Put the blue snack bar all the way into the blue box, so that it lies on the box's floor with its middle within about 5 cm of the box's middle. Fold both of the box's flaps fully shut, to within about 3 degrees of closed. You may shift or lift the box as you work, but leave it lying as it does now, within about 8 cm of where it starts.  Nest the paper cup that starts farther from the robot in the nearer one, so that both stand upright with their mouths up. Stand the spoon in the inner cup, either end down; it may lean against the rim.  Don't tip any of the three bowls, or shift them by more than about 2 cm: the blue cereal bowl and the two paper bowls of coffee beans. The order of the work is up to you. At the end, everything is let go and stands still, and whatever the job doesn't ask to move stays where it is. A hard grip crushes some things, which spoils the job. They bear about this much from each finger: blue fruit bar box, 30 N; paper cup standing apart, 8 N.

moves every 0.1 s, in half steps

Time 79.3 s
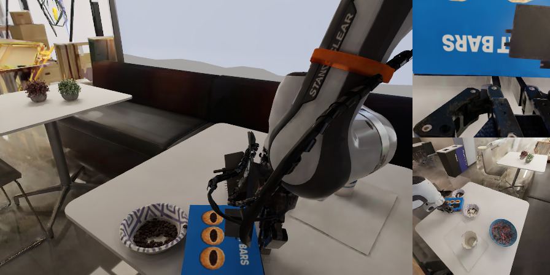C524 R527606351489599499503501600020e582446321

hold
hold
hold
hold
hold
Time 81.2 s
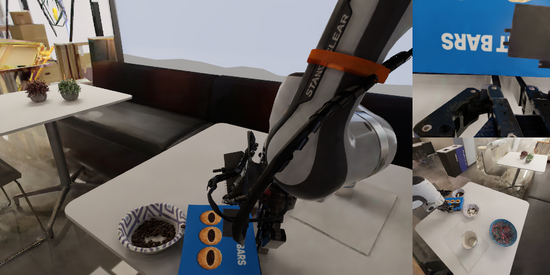C524 R525606351487599500503500600020e582447322

hold
hold
hold
hold
hold
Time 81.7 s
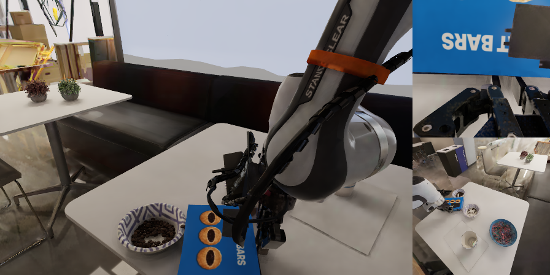C524 R525606351488599500503500600020e582446321

R524490499
R546478497500502500500
R564446496
R576414496
R572378496
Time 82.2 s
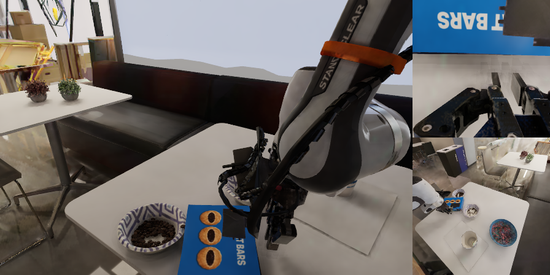C524 R531602352489599501505499600020e587442320

R567354488
R555344479498500502540
R548342471496500502540
R540386468494500502540
R534430468494500504540
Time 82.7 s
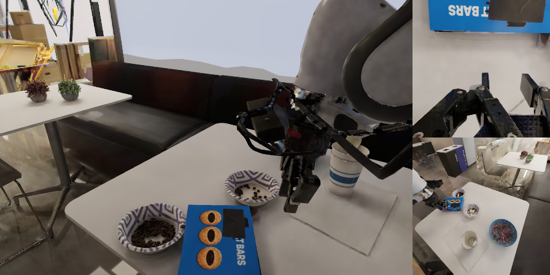C524 R537578353489599502505498600047e608428315

R527468474494500502540
R521490481498498502537
R513498485500498500528
R511498489500498500519
R508494492500498502510
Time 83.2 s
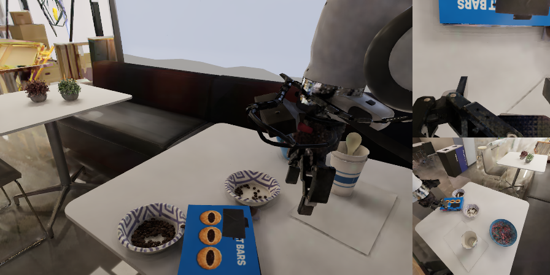C524 R539577351489599501505500600087e614426316

R504492496
R500492500
R500494502
R498498504
R498500504
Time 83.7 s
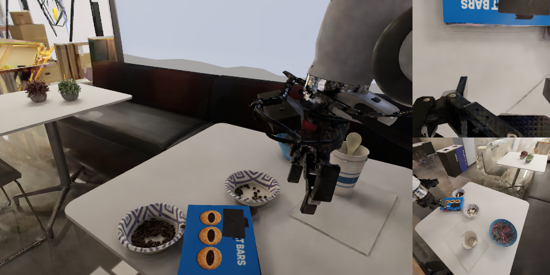C524 R540575350488599500504500600088e616426316

R498502504
R500504504
R500504504
R500504504
R500504502
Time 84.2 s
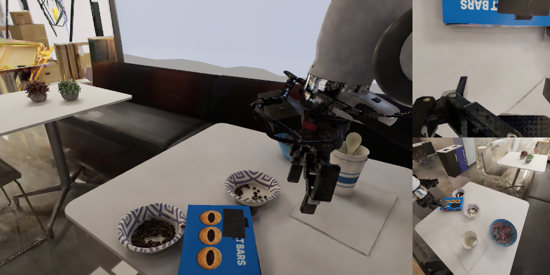C524 R540575350488599500504500600088e616426316

R500502502
R500502502
R500502502
hold
hold
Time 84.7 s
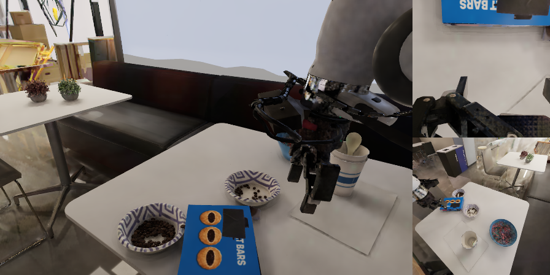C524 R540575350488599500505500600088e616426316

hold
hold
hold
hold
hold
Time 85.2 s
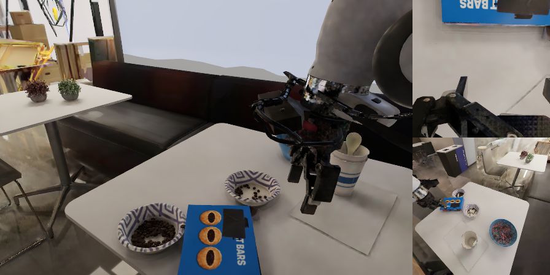C524 R540576350488599501504500600088e616426316

done
